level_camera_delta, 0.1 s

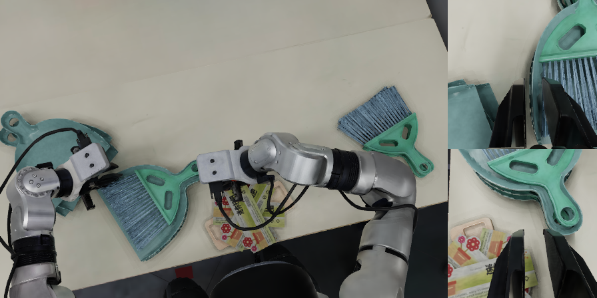R -18 846 175, -59 80 -13, -20 0 98, 17. L -205 869 199, 63 71 32, 45 -1 -89, 14. Camera 937, 0 96 27, 100 0 0

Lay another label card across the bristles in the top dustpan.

R520489497501511501501 L514489495498508502508
